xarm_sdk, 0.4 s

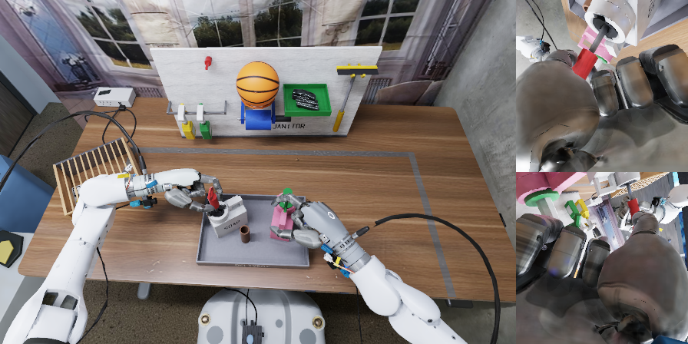R 425 -32 198, 21 84 -50, -95 6 -29, 47, tips -61 -131 236, -57 -187 238, -27 -138 139, -6 -140 136, 14 -147 129. L 467 124 176, -45 -70 -55, 85 -53 -2, 18, tips -58 142 235, -58 172 237, -27 136 142, -7 138 139, 12 145 130. Camera 152 3 853, 52 1 -85, 2 -100 -1
right.set_servo_cartesian([424.9, -31.6, 197.8, -149.9, 54.7, -68.4])
right.set_gripper_position(418)
right.move_thumb(-61.2, -130.7, 236.3)
right.move_index(-57.4, -187.4, 237.8)
right.move_middle(-26.5, -138.3, 138.8)
right.move_ring(-5.6, -140.1, 135.6)
right.move_little(13.8, -146.9, 128.5)
left.set_servo_cartesian([466.9, 124.4, 176.4, -177.8, 56.7, 60.0])
left.set_gripper_position(163)
left.move_thumb(-57.9, 142.3, 235.0)
left.move_index(-58.3, 171.5, 236.7)
left.move_middle(-27.5, 136.2, 142.5)
left.move_ring(-6.6, 138.2, 138.6)
left.move_little(12.5, 145.0, 130.5)

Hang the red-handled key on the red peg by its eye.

right.set_servo_cartesian([425.0, -31.6, 197.6, -149.9, 54.7, -68.5])
right.set_gripper_position(439)
right.move_index(-57.3, -186.9, 237.8)
left.set_servo_cartesian([476.6, 121.7, 177.4, -177.4, 56.3, 58.4])
left.set_gripper_position(0)
left.move_thumb(-58.0, 142.0, 235.1)
left.move_index(-58.0, 170.8, 236.5)
